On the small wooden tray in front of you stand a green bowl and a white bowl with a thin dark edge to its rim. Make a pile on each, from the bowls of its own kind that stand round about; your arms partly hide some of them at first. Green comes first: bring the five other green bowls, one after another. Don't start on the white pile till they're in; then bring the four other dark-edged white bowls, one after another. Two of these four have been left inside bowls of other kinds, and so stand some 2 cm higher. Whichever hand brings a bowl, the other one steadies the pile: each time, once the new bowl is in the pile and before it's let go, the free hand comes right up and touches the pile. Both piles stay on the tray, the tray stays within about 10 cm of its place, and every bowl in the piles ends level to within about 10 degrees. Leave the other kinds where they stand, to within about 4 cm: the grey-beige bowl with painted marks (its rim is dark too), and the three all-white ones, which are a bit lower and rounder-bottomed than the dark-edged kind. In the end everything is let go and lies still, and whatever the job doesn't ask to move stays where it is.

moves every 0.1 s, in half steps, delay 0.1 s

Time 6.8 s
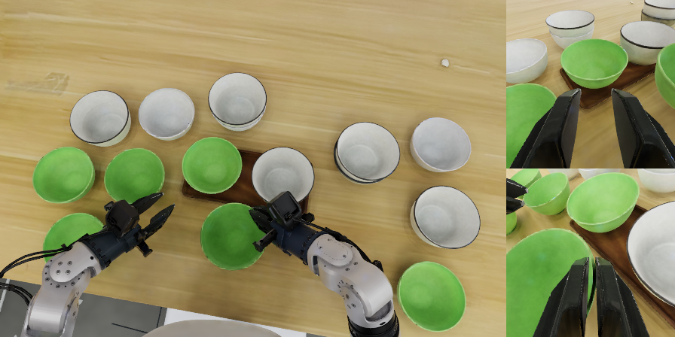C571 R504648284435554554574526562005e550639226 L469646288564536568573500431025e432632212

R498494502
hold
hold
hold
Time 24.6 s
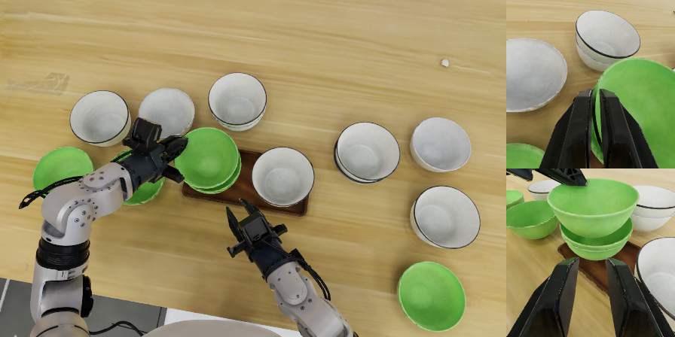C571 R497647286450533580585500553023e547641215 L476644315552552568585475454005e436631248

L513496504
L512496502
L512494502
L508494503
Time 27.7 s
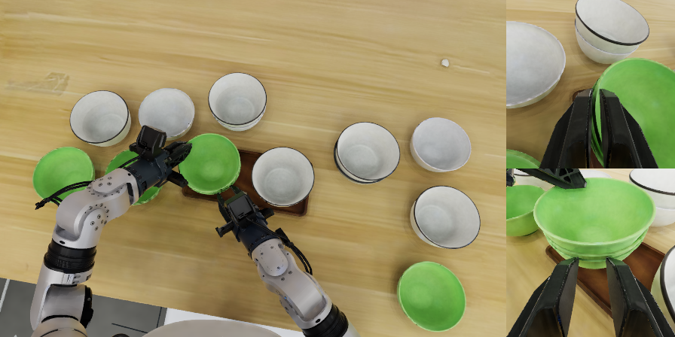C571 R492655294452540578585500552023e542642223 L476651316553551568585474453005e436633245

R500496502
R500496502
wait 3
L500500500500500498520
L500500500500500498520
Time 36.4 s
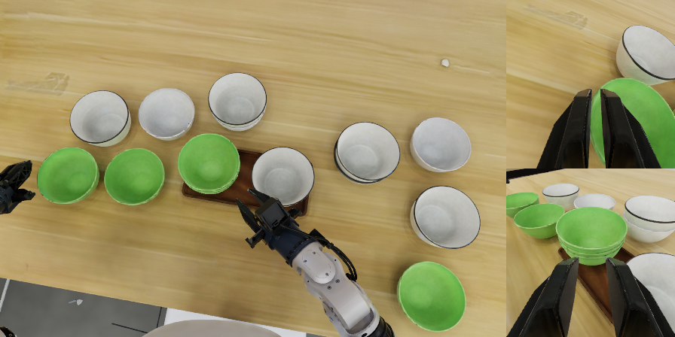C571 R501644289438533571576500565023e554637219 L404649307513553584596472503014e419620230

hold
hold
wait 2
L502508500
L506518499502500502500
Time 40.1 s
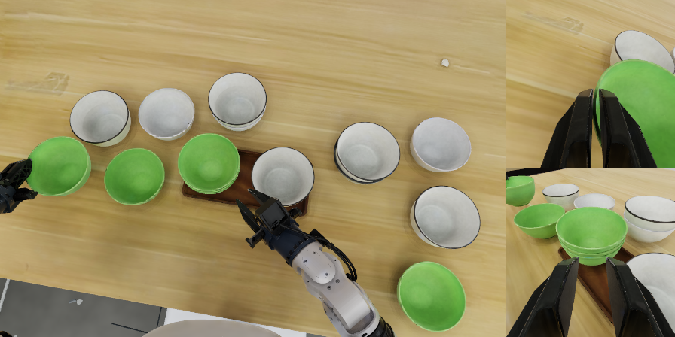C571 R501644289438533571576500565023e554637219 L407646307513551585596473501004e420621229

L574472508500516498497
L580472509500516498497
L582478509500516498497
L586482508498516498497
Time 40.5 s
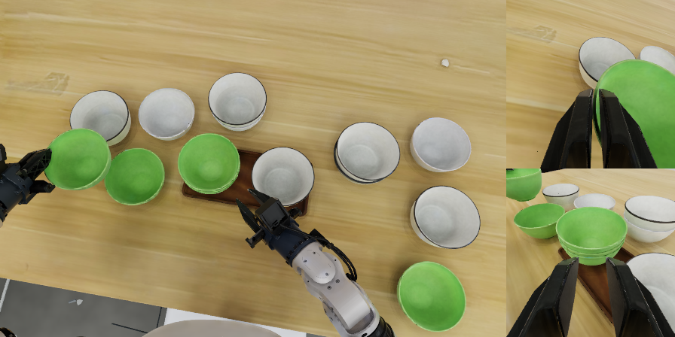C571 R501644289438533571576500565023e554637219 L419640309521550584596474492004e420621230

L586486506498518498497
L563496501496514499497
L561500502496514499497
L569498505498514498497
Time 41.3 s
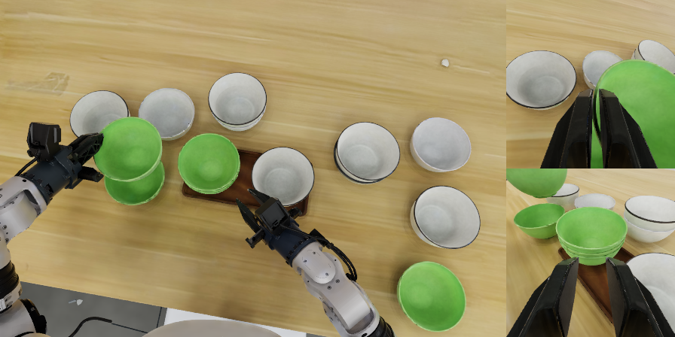C571 R501644289438533571576500565023e554637219 L443633313535549580593474475005e424625239

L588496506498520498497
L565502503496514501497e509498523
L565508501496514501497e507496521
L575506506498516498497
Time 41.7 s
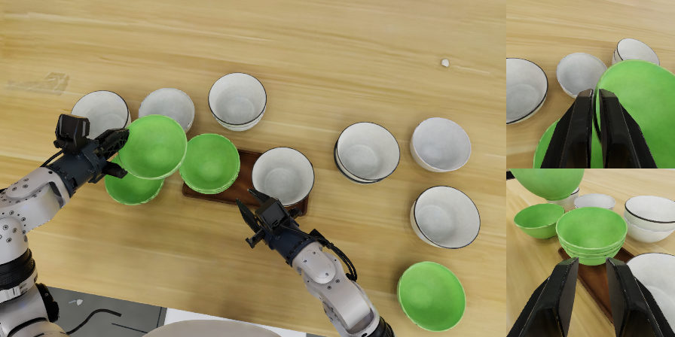C571 R501644289438533571576500565023e554637219 L454632314542549577591474467005e427626244

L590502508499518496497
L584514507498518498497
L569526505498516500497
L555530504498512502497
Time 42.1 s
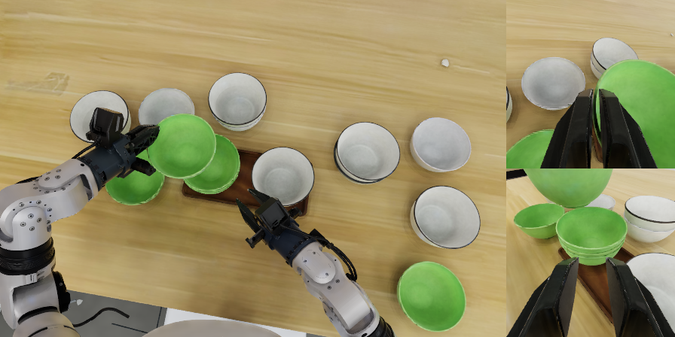C571 R501644289438533571576500565023e554637219 L467632315550548572587473458005e430626248

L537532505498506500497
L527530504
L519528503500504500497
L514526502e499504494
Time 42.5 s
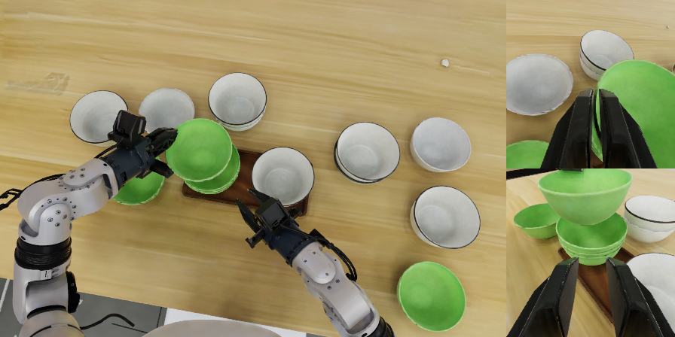C571 R501644289438533571576500565023e554637219 L473636316552549570585473455004e432628249

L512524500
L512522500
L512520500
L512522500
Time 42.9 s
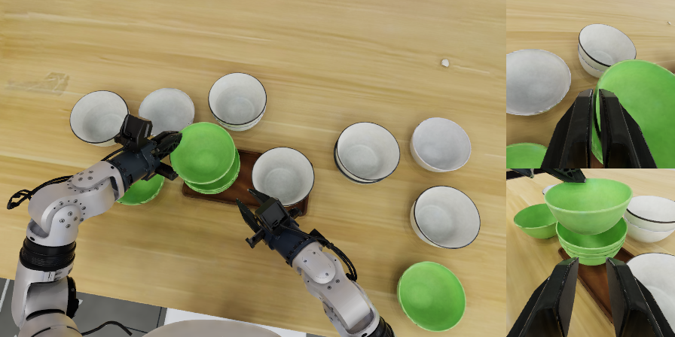C571 R501644289438533571576500565023e554637219 L474640316552549570585474454005e432628248

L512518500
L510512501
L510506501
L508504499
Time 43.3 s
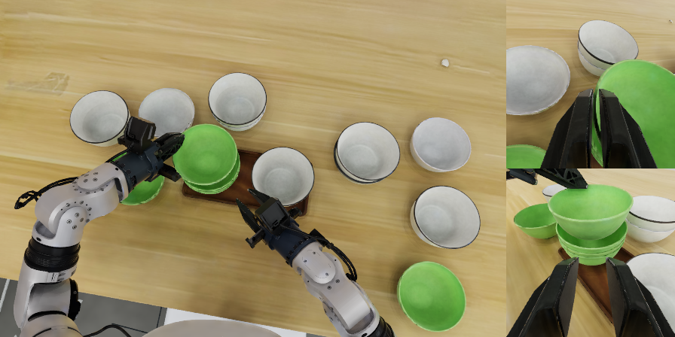C571 R501644289438533571576500565023e554637219 L474641316552549570585474454005e432629247

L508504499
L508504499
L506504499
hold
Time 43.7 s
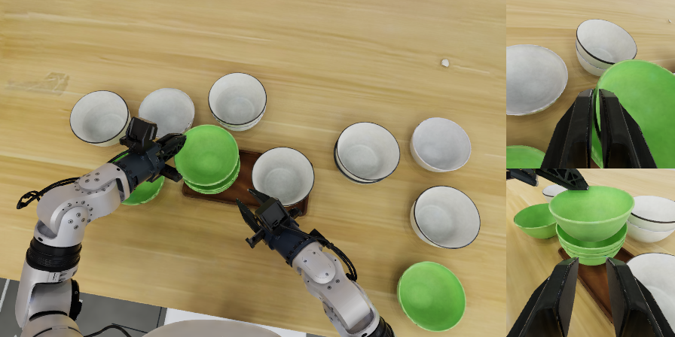C571 R501644289438533571576500565023e554637219 L475642316553549569585473454005e432629247

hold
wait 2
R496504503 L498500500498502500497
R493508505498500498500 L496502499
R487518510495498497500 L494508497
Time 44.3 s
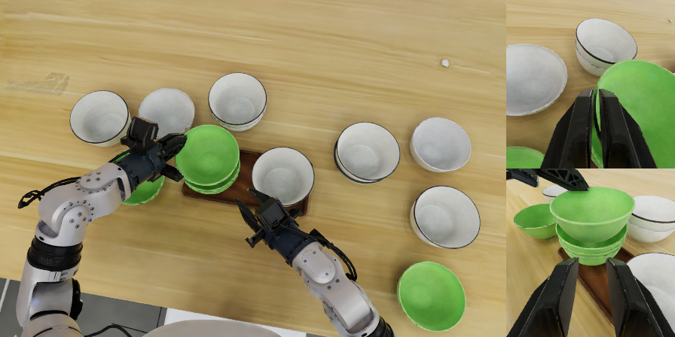C571 R501644289438533571576501565023e554637219 L475642316553549569585473454005e433629247

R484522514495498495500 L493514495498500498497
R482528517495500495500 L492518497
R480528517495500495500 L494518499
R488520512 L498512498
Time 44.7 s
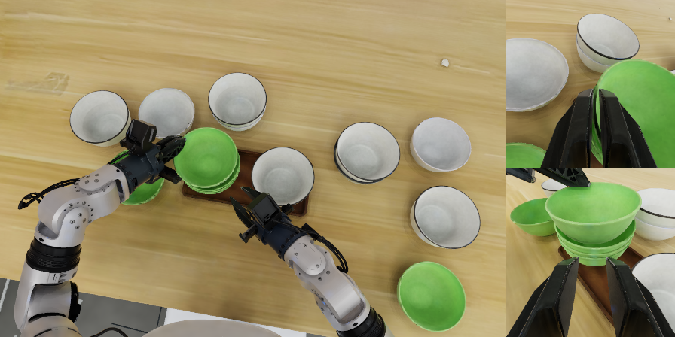C571 R498648291438536570575502566023e552638223 L475644315554549569584472454005e432630246

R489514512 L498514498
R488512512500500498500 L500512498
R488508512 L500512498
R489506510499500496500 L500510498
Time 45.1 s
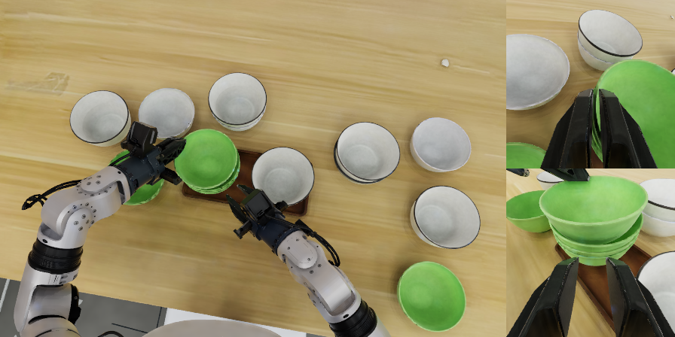C571 R496651293438538569575502566023e550639225 L474646315553549569584472454005e432630246

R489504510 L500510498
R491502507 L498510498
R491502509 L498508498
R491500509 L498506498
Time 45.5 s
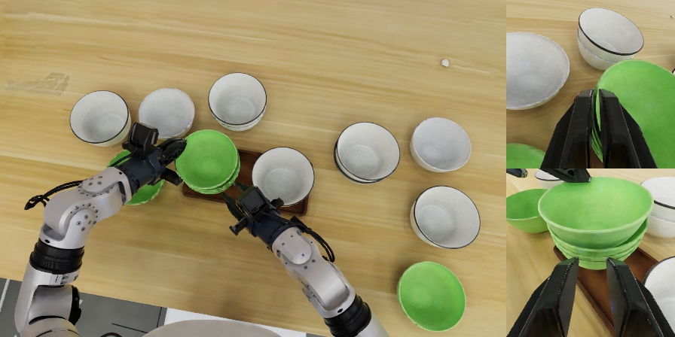C571 R494652294439539569575501566023e549639226 L475647316554549569584472454005e432630245

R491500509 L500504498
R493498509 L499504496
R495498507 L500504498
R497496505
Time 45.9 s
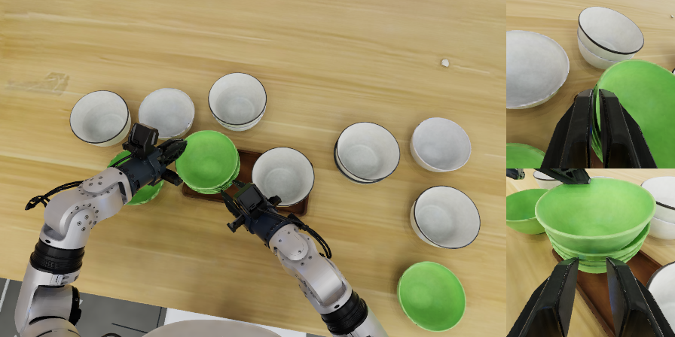C571 R494652296439540569575501566023e548639228 L474647315554549569584472454005e432630245

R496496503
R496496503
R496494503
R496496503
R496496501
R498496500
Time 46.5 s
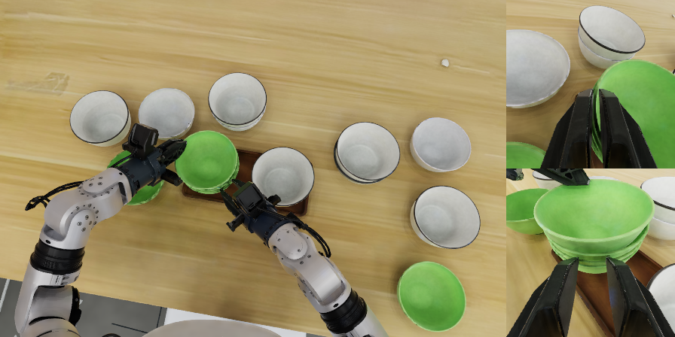C571 R493652296439540569575501566023e548639228 L474647315553549569584472454005e432630245

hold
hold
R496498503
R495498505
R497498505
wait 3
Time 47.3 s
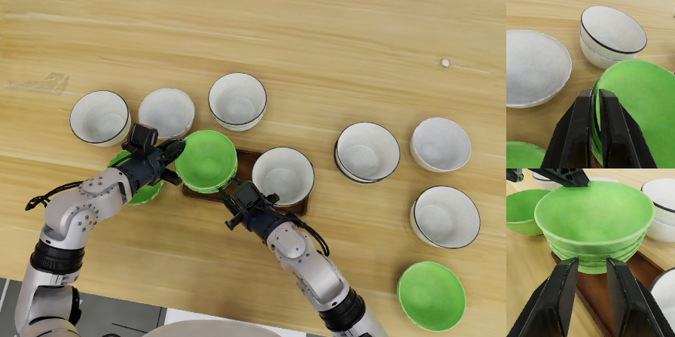C571 R493652296439540569575500566023e547639229 L474647316553549569585473455005e432630245

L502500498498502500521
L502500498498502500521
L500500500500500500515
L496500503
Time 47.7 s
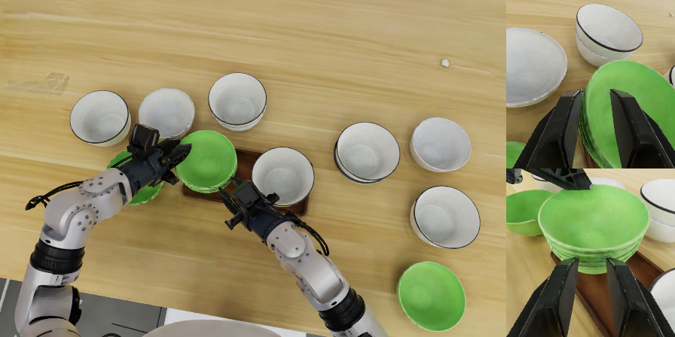C571 R493652297439540569575500566023e547639229 L475647315555550568584471454023e432630245

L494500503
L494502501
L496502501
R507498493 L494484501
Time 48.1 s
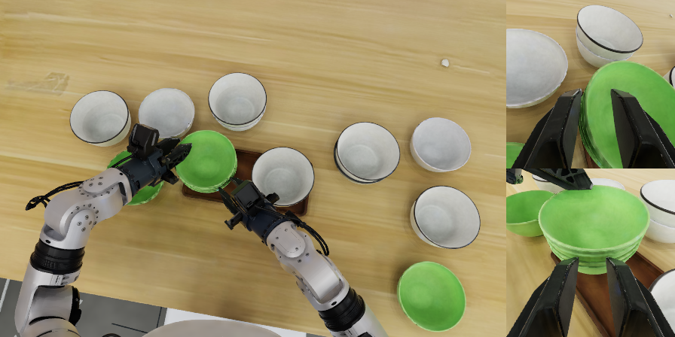C571 R493652297439539569575500566023e547639229 L475647315554549568584471454024e432630245

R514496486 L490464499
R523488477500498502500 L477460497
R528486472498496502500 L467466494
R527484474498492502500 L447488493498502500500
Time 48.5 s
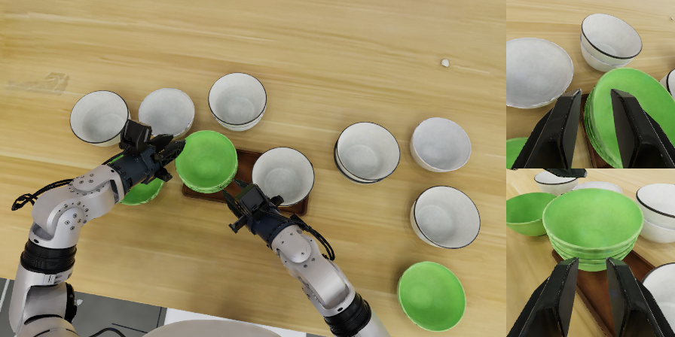C571 R495650294439538569575499566023e549638227 L472643315553550569585473454024e430628245

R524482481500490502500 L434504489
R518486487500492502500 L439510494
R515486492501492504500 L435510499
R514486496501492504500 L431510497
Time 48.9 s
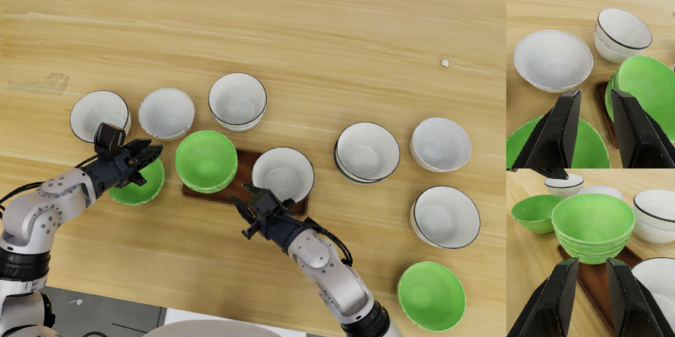C571 R499646292435537566571499570023e554637225 L462644313554551567584472453024e425625242

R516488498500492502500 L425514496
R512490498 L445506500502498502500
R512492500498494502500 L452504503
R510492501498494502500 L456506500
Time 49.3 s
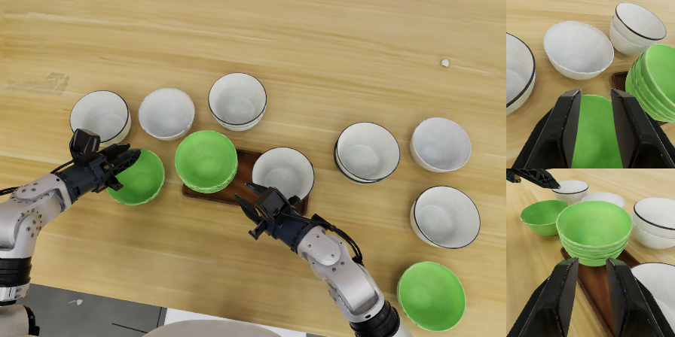C571 R500644291431535563568500574023e556635225 L452646312554551567584472453024e422622238

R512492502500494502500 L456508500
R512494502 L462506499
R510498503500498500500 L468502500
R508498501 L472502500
